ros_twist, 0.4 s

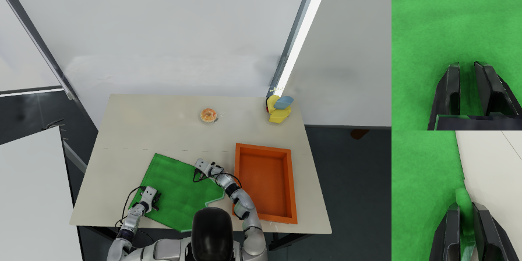R 414 55 15, 44 62 -65, 88 -45 17, 12. L 274 245 13, 73 -40 -56, -49 -87 -1, 15. Camera -82 47 1122, 55 2 -84, 5 -100 0

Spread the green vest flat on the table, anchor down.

right_twist: {linear: {x: -0.035, y: 0.002, z: 0.100}, angular: {x: -0.07, y: 0.02, z: 0.02}}
right_gripper: {position: 0.000}
left_twist: {linear: {x: 0.000, y: 0.000, z: -0.001}, angular: {x: 0.00, y: 0.00, z: -0.02}}
left_gripper: {position: 0.014}
